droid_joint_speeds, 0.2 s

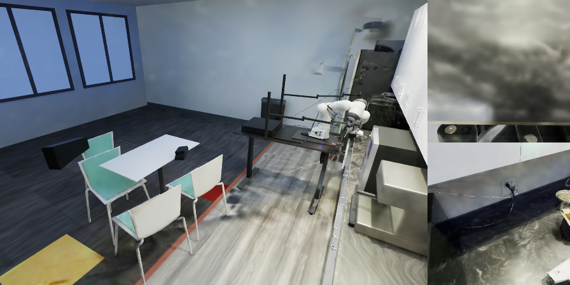R joints -49 68 53 -147 -122 124 -76, 315 183 -90, 16 -2 -99, -1 -100 1, 16. Camera 162 -2722 1048, -46 78 -41, 86 51 0

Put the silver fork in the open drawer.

[0.00, 0.00, -0.02, 0.00, -0.07, 0.02, 0.03, 1.00]
